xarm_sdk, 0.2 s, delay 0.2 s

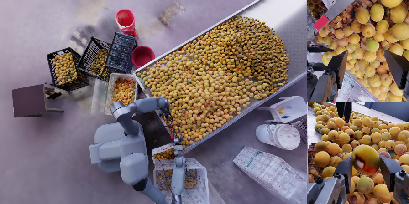R 408 136 160, 14 96 -26, 90 -2 43, 37. L 364 246 175, 28 -49 -83, 29 87 -41, 52. Camera 197 291 1417, 3 11 -99, 98 -18 1
right.set_servo_cartesian([407.7, 135.8, 160.3, 121.2, -60.1, 143.7])
right.set_gripper_position(307)
left.set_servo_cartesian([364.1, 245.9, 174.7, -153.7, 22.6, 172.2])
left.set_gripper_position(438)

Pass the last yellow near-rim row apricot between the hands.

right.set_servo_cartesian([400.7, 28.4, 181.4, 131.8, -58.9, 127.0])
right.set_gripper_position(265)
left.set_servo_cartesian([315.8, 364.8, 156.6, -167.0, 17.4, 162.8])
left.set_gripper_position(449)
